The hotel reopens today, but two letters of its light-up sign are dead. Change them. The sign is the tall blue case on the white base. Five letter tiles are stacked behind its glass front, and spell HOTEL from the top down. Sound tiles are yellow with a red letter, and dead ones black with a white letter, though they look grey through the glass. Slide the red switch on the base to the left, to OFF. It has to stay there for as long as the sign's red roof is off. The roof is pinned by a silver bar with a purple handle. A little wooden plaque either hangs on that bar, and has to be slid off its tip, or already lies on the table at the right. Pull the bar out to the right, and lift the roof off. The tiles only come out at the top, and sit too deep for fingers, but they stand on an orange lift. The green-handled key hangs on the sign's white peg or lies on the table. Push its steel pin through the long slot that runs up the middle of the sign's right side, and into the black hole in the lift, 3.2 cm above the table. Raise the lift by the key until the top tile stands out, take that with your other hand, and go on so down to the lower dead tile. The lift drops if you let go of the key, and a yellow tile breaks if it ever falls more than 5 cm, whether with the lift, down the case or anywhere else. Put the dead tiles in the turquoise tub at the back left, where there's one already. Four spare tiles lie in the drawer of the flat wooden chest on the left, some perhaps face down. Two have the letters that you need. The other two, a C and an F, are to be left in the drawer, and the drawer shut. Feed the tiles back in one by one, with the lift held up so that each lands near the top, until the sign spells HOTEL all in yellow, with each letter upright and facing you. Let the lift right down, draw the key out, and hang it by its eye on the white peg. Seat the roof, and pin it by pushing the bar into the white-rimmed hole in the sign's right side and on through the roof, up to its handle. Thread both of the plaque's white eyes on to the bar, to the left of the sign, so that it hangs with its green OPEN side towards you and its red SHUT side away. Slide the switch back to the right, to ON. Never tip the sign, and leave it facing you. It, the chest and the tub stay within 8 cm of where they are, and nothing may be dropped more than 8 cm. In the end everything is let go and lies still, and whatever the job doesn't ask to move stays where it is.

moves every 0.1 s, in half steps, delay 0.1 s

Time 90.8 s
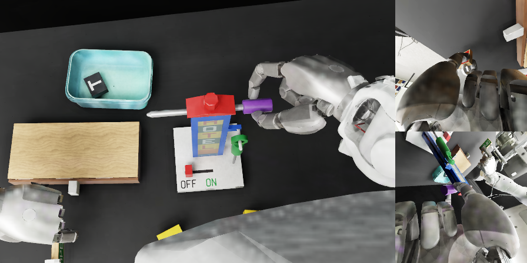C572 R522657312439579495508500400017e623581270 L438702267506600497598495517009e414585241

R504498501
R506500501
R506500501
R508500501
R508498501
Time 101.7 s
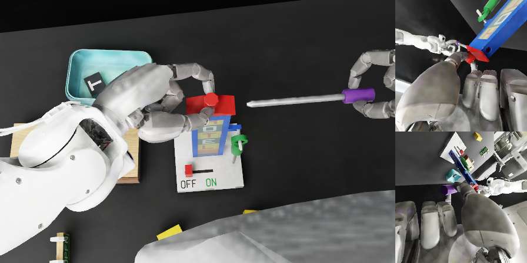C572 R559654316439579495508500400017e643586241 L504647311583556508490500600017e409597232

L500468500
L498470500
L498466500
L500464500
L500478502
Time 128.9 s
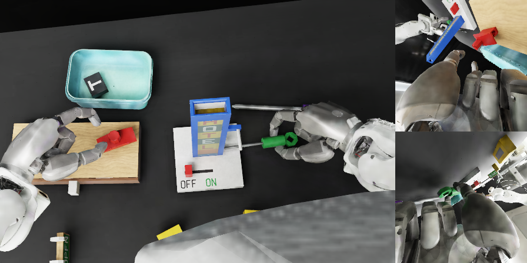C572 R539711315439578488519500402016e616617268 L456687309577557529464500593032e407614216

R494500499500500502500
R500500500500500500500
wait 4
R500500498
R503500496
R505500497
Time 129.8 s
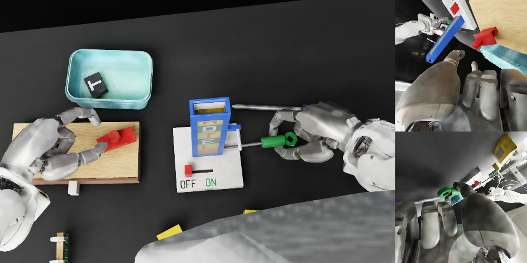C572 R539711314439578488519500402016e616617268 L456687309577557529464500593032e407614216

R507500497
R509500497
R509500497
R507500497
R507500497
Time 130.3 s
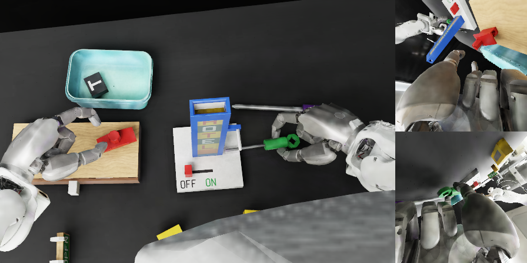C572 R540711313438578488519500402016e617616267 L456687309577557529464500593032e407614216

R507500497
R505500497
R500500498
R498500500
R496502499
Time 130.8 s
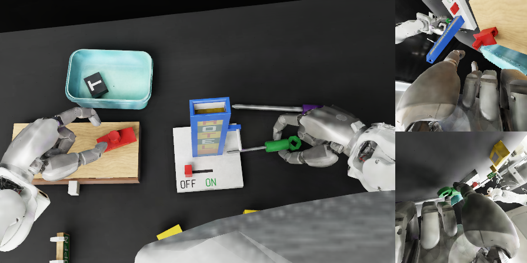C572 R540711312438578488519500402016e617616267 L456687309577557529464500593032e407614216

R496502499
hold
R498500500
R496500499
R494500501
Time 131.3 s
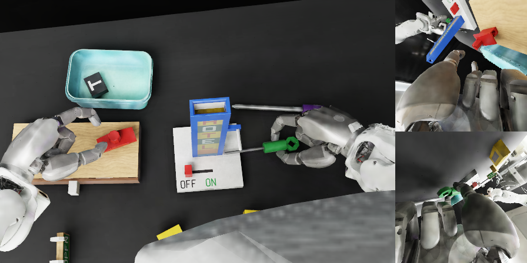C572 R539711312438578488519500402016e617616267 L456687309577557529464500593032e407614216

R494502501
R496502501
R498500502
R498500502
R496500501
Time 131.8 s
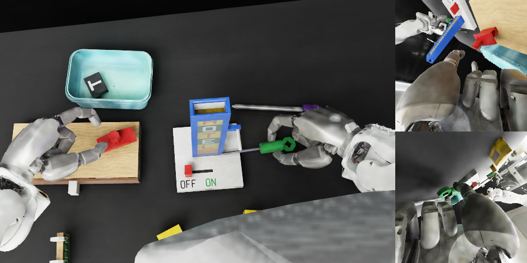C572 R538711312438578487520500402016e616616268 L456687309577557529464500593032e407614216

R496500501
R496500501500500500500
R496500501
R498502502
R498502502
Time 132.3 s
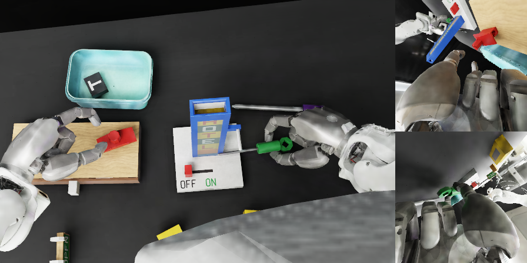C572 R536711312438578487520500402016e615617268 L456687309577557529464500593032e407614216

R496500501
R494500501
R493500503
R495500503
hold
